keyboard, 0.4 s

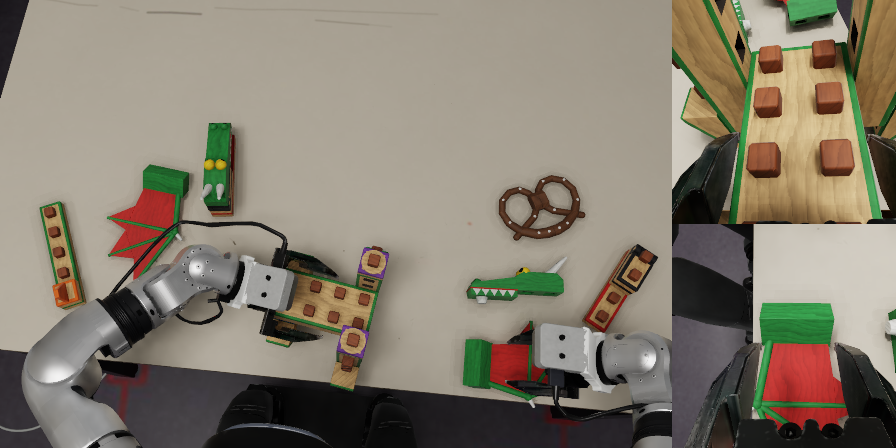R 225 830 80, -64 76 8, 12 0 99, 45. L -18 839 154, 86 48 -16, -26 14 -96, 77. Camera 919, 0 95 30, 100 0 0

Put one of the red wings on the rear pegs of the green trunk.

L> a13 r23 w2
